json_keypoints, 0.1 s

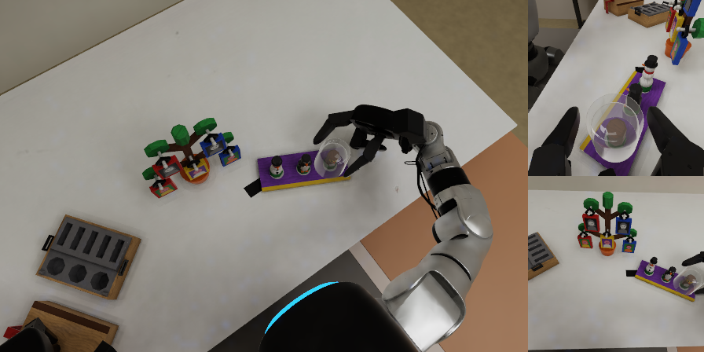R 278 -244 74, -9 86 -50, 99 10 0, 79, tips -5 52 146, -3 146 143, -47 55 75. L 251 395 57, 1 21 -98, 100 -9 -1, 17, tips 11 89 133, 12 126 132, 55 59 66. Camera 116 21 765, 28 -17 -95, -54 -84 -1
{"right": {"points": [289.1, -347.5, 134.6, 229.1, -249.2, 74.6, 327.8, -239.2, 74.3], "thumb": [-4.8, 51.9, 146.4], "index": [-3.1, 146.3, 143.4], "middle": [-47.1, 55.2, 74.7]}, "left": {"points": [249.5, 370.0, 174.1, 269.3, 393.1, 56.6, 232.7, 396.5, 56.8], "thumb": [10.8, 89.3, 132.6], "index": [12.1, 125.6, 131.6], "middle": [55.0, 59.5, 66.5]}}

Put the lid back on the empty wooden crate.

{"right": {"points": [289.4, -347.2, 135.0, 224.8, -249.5, 75.0, 332.2, -238.3, 74.7], "index": [-3.0, 146.0, 143.4]}, "left": {"points": [250.4, 370.9, 174.4, 265.5, 393.4, 56.8, 238.3, 396.0, 56.9], "middle": [55.0, 59.5, 66.4]}}
